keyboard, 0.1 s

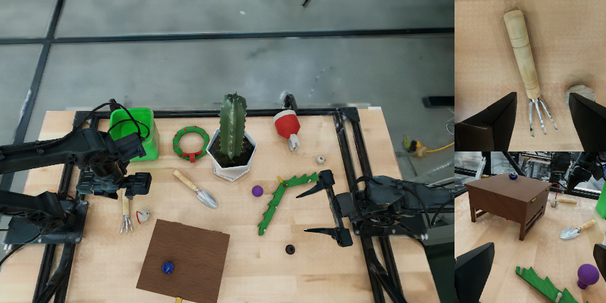R 209 698 138, -96 23 -15, -18 -13 97, 80. L -290 774 198, 3 97 -26, 100 -4 -2, 40. Camera 843, 1 91 41, 100 -1 0

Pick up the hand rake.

L> a1 f3 q3 j2 x1
